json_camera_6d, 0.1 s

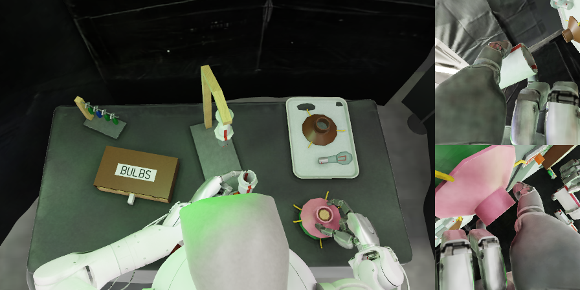R 330 221 1097, -63 -10 77, -53 78 -34, 67, tips -57 -56 200, -55 -137 200, -26 -78 97, -6 -80 91, 13 -86 81. L 83 127 1052, 98 0 20, -11 -83 54, 40, tips -48 73 196, -48 124 197, -25 79 97, -4 81 92, 15 86 82. Camera 1169, 0 -40 -92
{"right": {"position": [0.330, 0.221, 1.097], "rotation": [0.562, 0.624, 0.543, -0.532, 0.775, -0.340], "gripper": 0.067, "thumb": [-0.057, -0.056, 0.200], "index": [-0.055, -0.137, 0.200], "middle": [-0.026, -0.078, 0.097], "ring": [-0.006, -0.080, 0.091], "little": [0.013, -0.086, 0.081]}, "left": {"position": [0.083, 0.127, 1.052], "rotation": [-0.169, 0.551, 0.817, -0.112, -0.835, 0.539], "gripper": 0.040, "thumb": [-0.048, 0.073, 0.196], "index": [-0.048, 0.124, 0.197], "middle": [-0.025, 0.079, 0.097], "ring": [-0.004, 0.081, 0.092], "little": [0.015, 0.086, 0.082]}}

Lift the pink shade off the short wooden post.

{"right": {"position": [0.331, 0.220, 1.097], "rotation": [0.562, 0.625, 0.542, -0.533, 0.774, -0.340], "gripper": 0.067, "thumb": [-0.057, -0.057, 0.200], "index": [-0.054, -0.136, 0.200], "middle": [-0.026, -0.077, 0.097], "ring": [-0.006, -0.080, 0.091], "little": [0.013, -0.087, 0.081]}, "left": {"position": [0.083, 0.127, 1.052], "rotation": [-0.169, 0.552, 0.816, -0.113, -0.834, 0.541], "gripper": 0.027, "thumb": [-0.048, 0.073, 0.196], "index": [-0.048, 0.124, 0.197], "middle": [-0.025, 0.079, 0.097], "ring": [-0.004, 0.081, 0.092], "little": [0.015, 0.086, 0.082]}}
